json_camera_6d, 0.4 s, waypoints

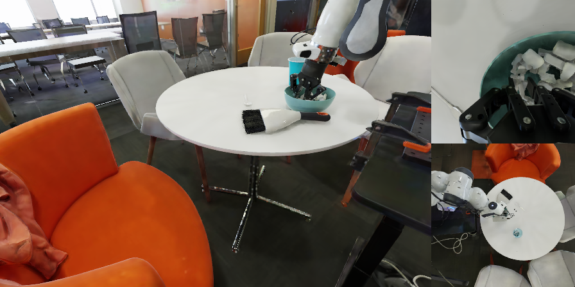R 319 -161 810, -10 71 70, 65 58 -49, 29. Camera 359, -6 -83 -56
{"arm": {"position": [0.319, -0.161, 0.810], "rotation": [0.751, -0.405, 0.522, 0.653, 0.577, -0.491], "gripper": 0.029}}

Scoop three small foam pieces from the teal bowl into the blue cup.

{"arm": {"position": [0.317, -0.205, 0.779], "rotation": [0.751, -0.406, 0.521, 0.652, 0.579, -0.489], "gripper": 0.000}}
